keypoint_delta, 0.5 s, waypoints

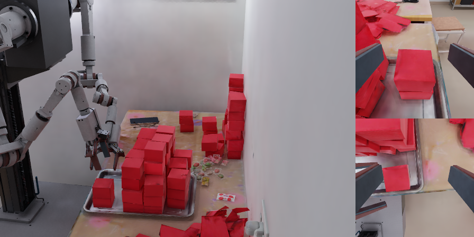R -255 782 1360, 25 97 -4, -21 2 -98, 78. L -272 849 1436, -4 46 -89, -100 0 5, 78. Camera 990, 0 41 91, 100 0 0

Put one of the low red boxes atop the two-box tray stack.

R500500500501499500500500500 L489490681559521489560528555
